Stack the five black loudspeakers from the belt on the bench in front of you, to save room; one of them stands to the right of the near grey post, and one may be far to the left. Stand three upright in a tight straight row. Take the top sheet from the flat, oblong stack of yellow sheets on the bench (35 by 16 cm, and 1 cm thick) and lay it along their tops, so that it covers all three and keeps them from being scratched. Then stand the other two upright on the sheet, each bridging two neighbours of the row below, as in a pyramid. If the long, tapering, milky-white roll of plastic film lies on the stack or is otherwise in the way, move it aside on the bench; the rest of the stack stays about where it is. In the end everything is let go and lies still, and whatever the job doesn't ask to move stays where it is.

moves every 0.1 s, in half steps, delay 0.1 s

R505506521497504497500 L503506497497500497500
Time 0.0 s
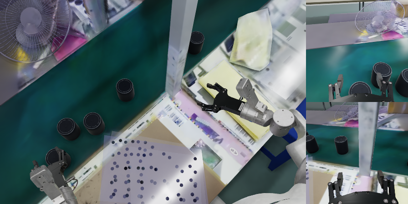C567 R545717348418527550552500585071e634694243 L414717293446528580582497557071e501712181

R511514542496508496500 L507512493493500496500
R519518575494512492500 L508518488490500494500
R523524598491516489500 L509526487487500494500
R522522619491518486500 L510532485485500492500
R522524629488520487500 L510538485482502490500
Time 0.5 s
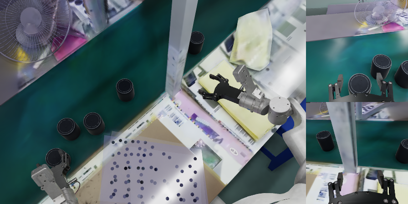C567 R550724364426537556561502580071e632698254 L416722291448537577582498557071e501711180

R518520634489520488500 L510542485480502490500e483496493
R512518634489520488500 L509540487480500490500
R508518633489520485500 L508538488482500490500
R505518636491520486500 L508534491485500492500
R501518622491518489500 L506528490487500494500
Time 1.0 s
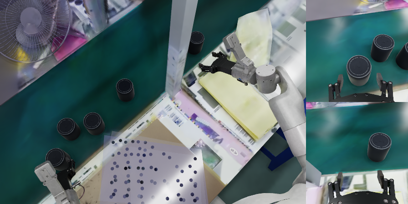C567 R555733396443553562575502567071e624702280 L419732287453555570583499556071e498711180

R502520606491516489500 L505524491488500495500
R499512577494512492500 L501516493493500496500
R496506553497508495500 L501512496494500498500
R497502527 L500506497
R499498510
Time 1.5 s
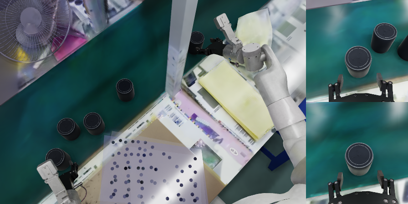C567 R555738416454562564581501558071e613700297 L421737285456561565583500556071e497711181

R503496503
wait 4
R494516510 L491518513
R484534521 L483534525
R476536524 L481534531
R475528526 L479528532
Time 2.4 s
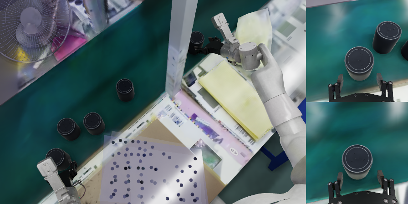C567 R554742419455562564582500558071e611699300 L418742288456562565583500556071e495711183

R476514527 L481516534
R476508527 L484508534
R475504526 L485504532
R479504524 L485504529
R485500514 L490500518
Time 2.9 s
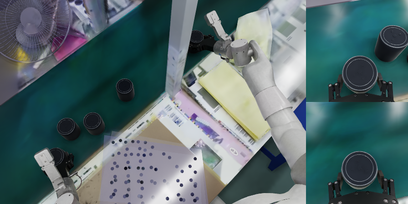C567 R549746425455562564582500558071e604697306 L413746295456562565583500556071e491710190

R493498505 L496498507
R496500499
R496502499
R496502499
R497502497
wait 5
R498502506
R495502512
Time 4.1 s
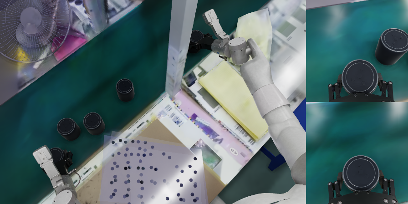C567 R548746427454562564582500558071e602696308 L412746297456562565583500556071e490709192

R496498510
R499496507
R502498504
R503498503
R503498503
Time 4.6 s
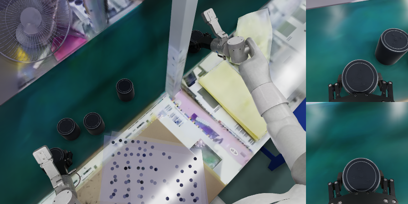C567 R547746428454562564582500558071e601695309 L412746297456562565583500556071e490709192

R503498503
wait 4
R500500500500500500460 L500500500500500500460
R500500500500500500460 L500500500500500500460
R500500500500502500460 L501500501500500500460
R500500500500502500460 L501500501500500500460
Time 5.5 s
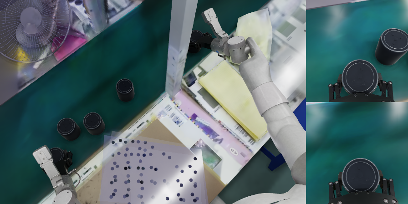C567 R547746428454562564582500558069e602695309 L412746297456562565583500556070e490709191

R500500500500500500460 L500500500500500500460
R504480493500494500490 L503490497500504500490
R505458486500490500490 L504480496500508500490
R512450465503486500490 L505466491501510501490
R514456443501482501490 L511460491501512501490
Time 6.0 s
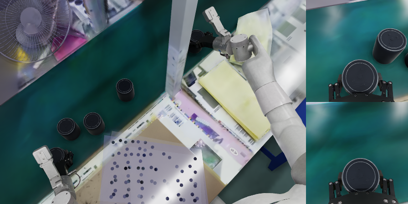C567 R547741425451562562579501562069e606695307 L413744296459562567585499553070e489709190

R519474410500478500490 L524464492499514501490
R519480388501476499490 L532470491499516501490
R522486373500474497490 L546476493501518501490
R524488368500472497490 L555482493501518501490
R521488368500472497490 L569486492500520500490
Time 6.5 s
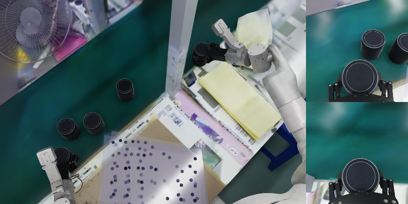C567 R550733400439561550564501577069e624696294 L422736295469562572591499540070e486708182

R514490367499472499490 L573486490499522501490
R495496370500470500490 L575490491499524501490
R480500369500470500490 L575494491500524500490
R456506375499470499490 L575500491501522501490
R439510385499472499490 L575504491501522501490
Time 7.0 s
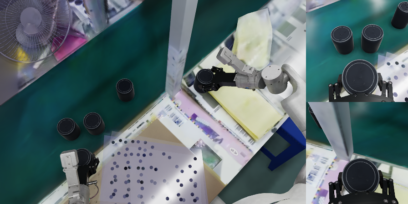C567 R548731368428561533541500591069e638692278 L441734293484562577598499521070e486707173

R424512390500472500490 L576510490500524500490
R419512393500472500490 L576510490499526501490
R418512397499472501490 L576512490499524501490
R416510399500472503490 L575510491501524501490
R414508402501472501490 L573512490500522500490
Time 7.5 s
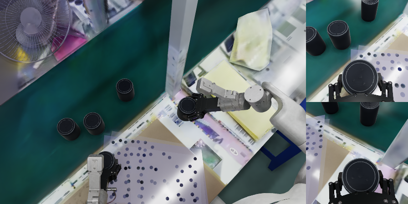C567 R530735340423562513517501598069e639692276 L461737291501562579600500499070e486705165

R412508403501472501490 L570512490499520501490
R412506406502472504490 L565510493500518500490
R411506407500472503490 L556508494500516500490
R419506420500476503490 L542506495501512501490
R428504433500478503490 L537504495501510501490
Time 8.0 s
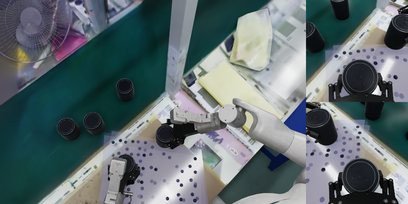C567 R509740315422562494493501600069e632696281 L477740289513562577599499483070e486703162

R449500455500486503490 L527504497500508500490
R464496474500492503490 L518502498
R481496488 L506498500
R491496498
R497496500
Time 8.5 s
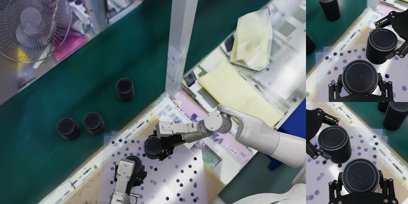C567 R500741306423562486483501599069e626700284 L482741289517562577598499479070e487703161

R497496500
R496496499
R496496499
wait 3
R490506491 L509508508
R481514483 L518516513
R484518485 L516518512
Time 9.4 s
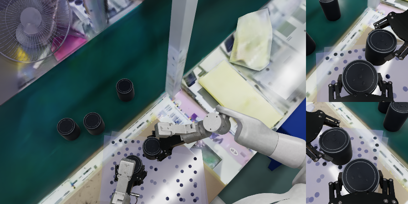C567 R498741305422561486483500599069e625700284 L483741290516562577598500479070e487703161

R493516493 L507516507
R497510500 L502510504
R500504500 L503504503
hold
hold
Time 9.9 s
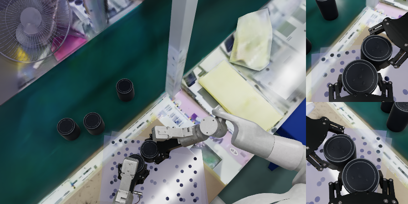C567 R497744304422561486483501599069e623702283 L484744291517562577598500479070e488704162

hold
hold
hold
hold
R501502501501500499514 L500502500500500500514
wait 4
R511492502 L498494490
R523482504 L496488483
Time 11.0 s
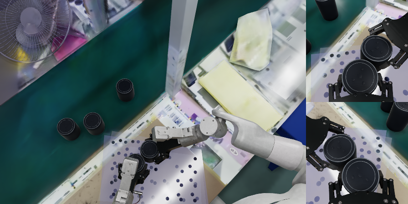C567 R497743304422562487483500599070e624701283 L484744291517561577598500479070e488704162

R536474508499508499500 L496484480
R543470509499516499500 L496484480
R557470526498528496500 L494480473500496500500
R569474546498538493500 L492474466500490500500
R579482573497546495500 L482466460500484500500
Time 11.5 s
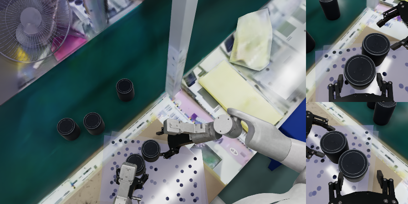C567 R508736310423563499499500600070e631698277 L483739286515561578598500481070e489702157

R585488591495552493500 L472462456500482500500
R587494601497556492500 L460464461500482500500
R581492602497554495500 L456466469500484500500
R579498600494556495500 L451474486500482500500
R578500602494556495500 L452480500500478500500
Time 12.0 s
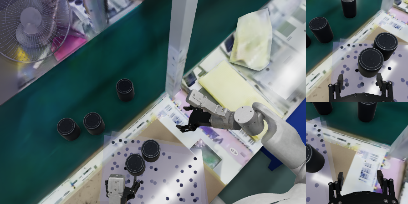C567 R530734335435569532545500589070e631699262 L474731277503562579600500497070e493700151

R569504597491558495466 L450484523500478500500
R568510598490560494466 L447486541501478501500
R561512597490560496476 L442496559501478501500
R561514600489560498494 L446502570501480499500
R568522601485560492500e487502593 L448506577501480499500
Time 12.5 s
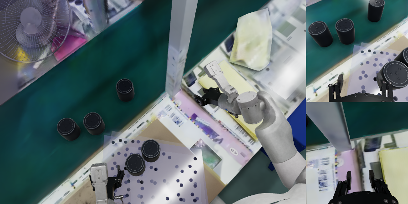C567 R548737359462575553583503555037e615708261 L460730285486562577599500517070e496706163

R577526615485566487500e450510592 L452508578503480500500
R569528609485570490500e407520575 L462512582503478500500
R552526598487568497500e385518561 L470514585500478500500
R524522575490562505500 L485514583501478499500
R512522562492560506500 L492516576501478499500
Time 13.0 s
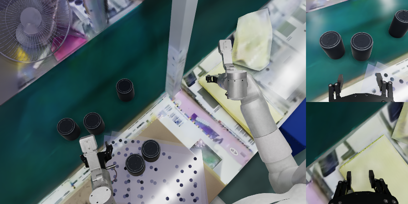C567 R565744382498583556600499505037e601710277 L449734305471562573593501537070e499711186

R506526556492560506500 L504516562501484499500e513496560
R505528558492558506500 L507512552501486499500e501494544
R503522548493546505500 L505510534500490500500
R501514538495536503500 L509506526
R497506521499518501500 L502504513
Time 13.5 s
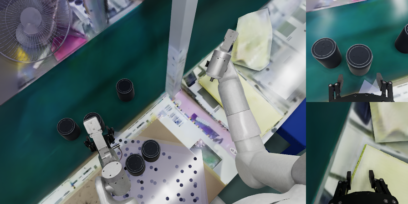C567 R569751395522586545590500457037e579707289 L450737318462562569587500549070e503711200

R495500509 L499500504
hold
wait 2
L489514512
L482530527
L481534534
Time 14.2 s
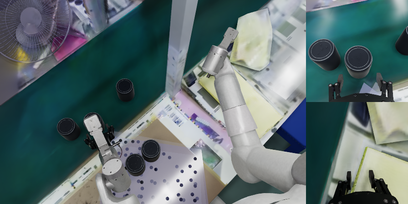C567 R568751397524586544588500452037e576705292 L448740321461562569587500549070e502710202

L481528534e459488522
L479516532e454486521
L475510528
L480504528
L486504528
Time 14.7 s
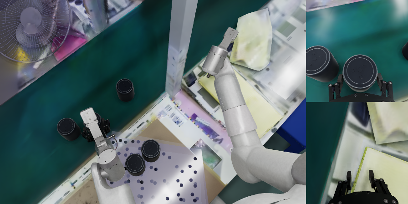C567 R568751396524586544588500452037e576705292 L443745329461562568587500549070e495707208

L493502517e475490510
L498500506e482494500
hold
hold
hold
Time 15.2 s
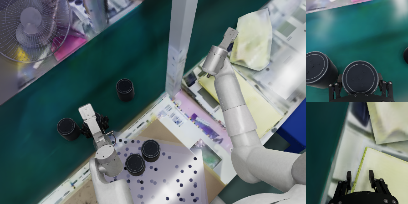C567 R568751396524586544588500452037e576705292 L442746331461562569587500549070e492706211

L500500500500498500460
L500500500500498500460
L500500500500500500460
L500500500500500500460
L500500500500500500460
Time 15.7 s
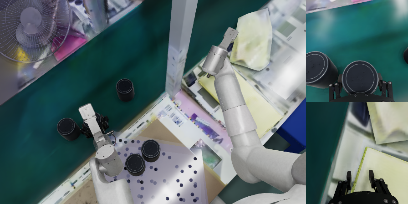C567 R568751396524586544588500452037e576705292 L442746331461562568587500550070e492706210

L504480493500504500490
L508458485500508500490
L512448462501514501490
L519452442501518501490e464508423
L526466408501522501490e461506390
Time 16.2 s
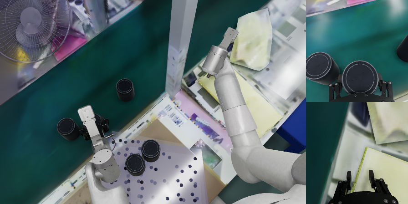C567 R568751396524586544588500452037e576705292 L445739326467562571590499543070e489707203

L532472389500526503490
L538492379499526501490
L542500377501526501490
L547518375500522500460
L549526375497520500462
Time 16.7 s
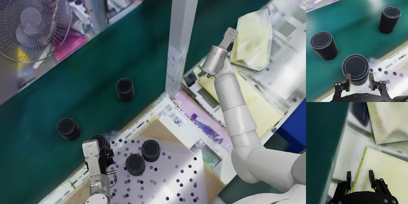C567 R568751396524586544588500452037e576705292 L454734298483561578598500521033e482705172

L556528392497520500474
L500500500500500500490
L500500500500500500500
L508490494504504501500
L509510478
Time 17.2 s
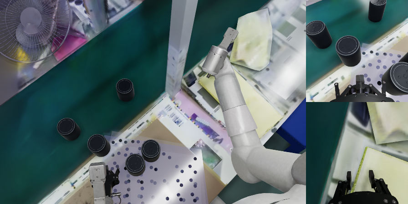C567 R568751396524586544588500452037e576705292 L460736285490560579599500513000e482699156

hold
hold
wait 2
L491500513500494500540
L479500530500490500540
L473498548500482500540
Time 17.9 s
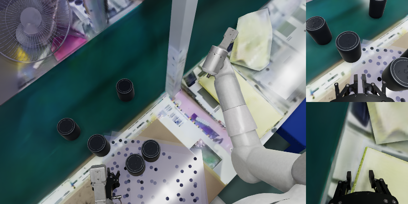C567 R568751396524586544588500452037e576705292 L459737285488561578599500515018e483699157

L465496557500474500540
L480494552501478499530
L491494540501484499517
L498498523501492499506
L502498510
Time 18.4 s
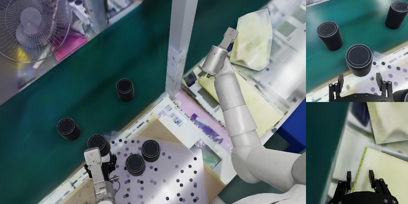C567 R568751396524586544588500452037e576705292 L453737296475561575595500532070e488707170

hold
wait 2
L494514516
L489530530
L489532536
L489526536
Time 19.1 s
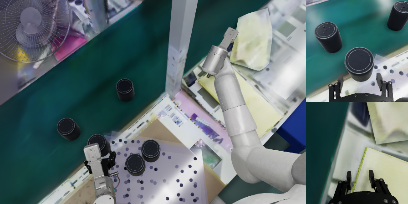C567 R568751396524586544588500452037e576705292 L452740300474561575594500533070e488707174

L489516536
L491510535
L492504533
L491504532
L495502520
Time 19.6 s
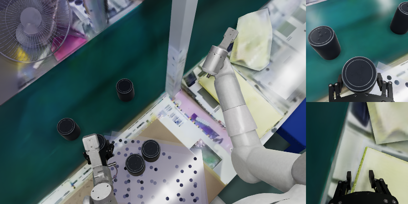C567 R568751396524586544588500452037e576705292 L449744308474561575594500533070e486708182

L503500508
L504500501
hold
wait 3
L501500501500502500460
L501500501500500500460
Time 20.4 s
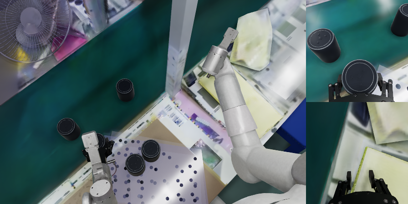C567 R568751396524586544588500452037e576705292 L449744310474561575595500533071e485708184

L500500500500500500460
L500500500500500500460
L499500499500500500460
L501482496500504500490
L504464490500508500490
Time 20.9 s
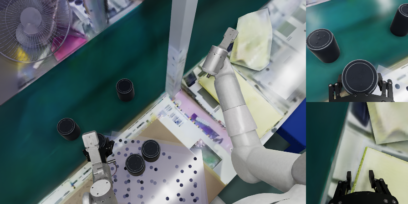C567 R568751396524586544588500452037e576705292 L449744310475562575595499532070e485707183

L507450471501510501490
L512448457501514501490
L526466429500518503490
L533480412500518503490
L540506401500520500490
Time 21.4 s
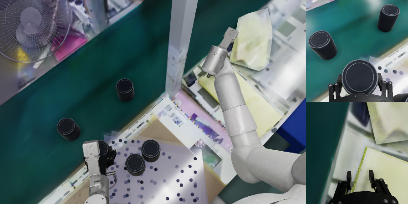C567 R568751396524586544588500452037e576705292 L455735298485562577598500519070e481703171

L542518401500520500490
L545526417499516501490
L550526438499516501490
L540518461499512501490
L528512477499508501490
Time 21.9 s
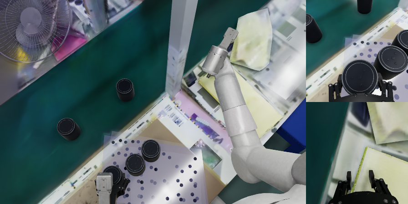C567 R568751396524586544588500452037e576705292 L466739279497562579600500504070e480694149

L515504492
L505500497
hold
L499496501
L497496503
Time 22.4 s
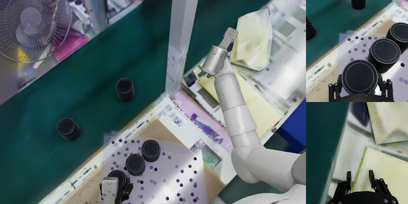C567 R568751396524586544588500452037e576705292 L469741276499562578600500501070e481692147

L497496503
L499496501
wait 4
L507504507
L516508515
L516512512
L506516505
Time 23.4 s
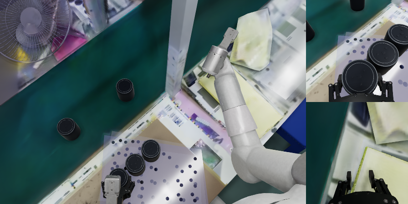C567 R568751396524586544588500452037e576705292 L471741278499562579600500501070e481693148

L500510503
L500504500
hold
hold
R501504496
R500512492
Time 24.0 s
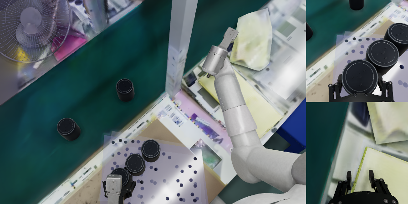C567 R568751396524586544588500452037e576705292 L471743279499562579600500501070e482694148

R498514490
R500512494e485500490
R500512500e483500493
R493514499
R497510500
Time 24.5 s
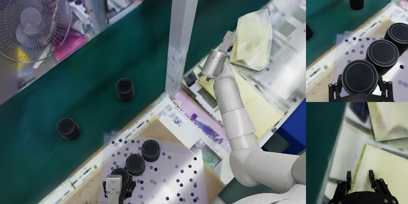C567 R569754395524586544588500452037e575706290 L471743278499562579600500501070e482694148

R499506499499500501463
R499504499499500501463
R496504499499500501475
R499504499500500500490
R500502500500500500490e486498495
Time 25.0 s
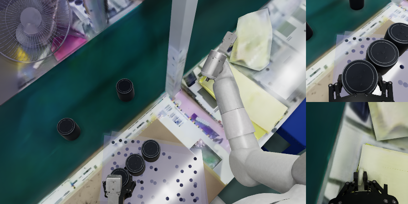C567 R568755395524586544588500452011e574706290 L471743278499562579600500501070e482694148

R500504500500500500490e483498495
R497504497
hold
hold
hold
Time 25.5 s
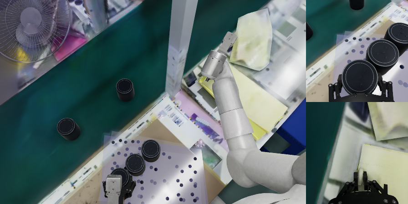C567 R569755395524586544588500452010e573705289 L471743278499562579600500501070e482694148

R500500500
hold
hold
hold
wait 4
R501480496 L500504500
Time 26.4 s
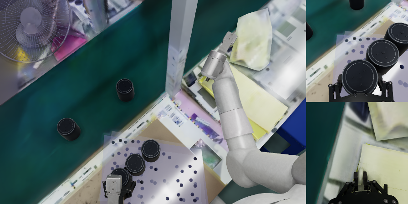C567 R569755395524586544588500452010e573705288 L471743278499562579600500501070e482694148

R504460490501500501490 L500506500
R506430484512492519490 L501506501500500500514
R506414476520486534490
R510406461522482541490
R502402453521476543490
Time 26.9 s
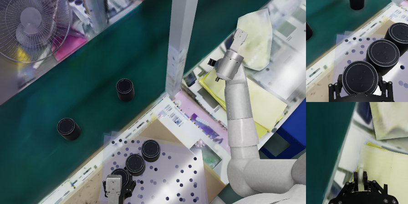C567 R567741391504585553590520461010e575708281 L471743279499561579600500501071e482694148

R494400444515470540490e557518463 L501492487
R481402437509464538490e642518482 L500480479
R483398432509458535491e716504492 L500474467
R480392418509452535491e706488488 L499472462
R468396404508446534491e678474484 L486466453
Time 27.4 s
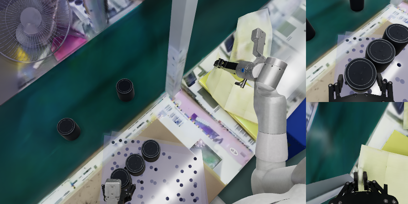C567 R560718378458572556582557489010e594711274 L471739275499561579600500501071e481690144

R463406406507448531491e642464485 L471456448
R458438417502450518491 L444452455497498500500
R443456420498446511491 L420450464
R433464422498446509491e595438547 L406462497
R429470421498446509491e587432556 L402480523500498503500
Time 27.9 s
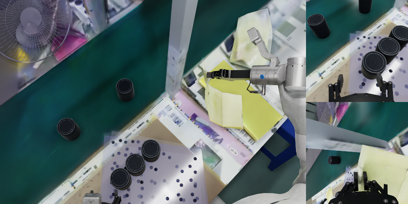C567 R545697355420554526560576526010e624703276 L459727265499562579600499502071e477680138

R431488418496456502491 L403496561
R429490421497466500491 L407510586500496500500
R422490422501474501491 L417516605
R421494424503480500491e519466539 L424518612
R426496426501484499491e527456545 L433524614501498499500
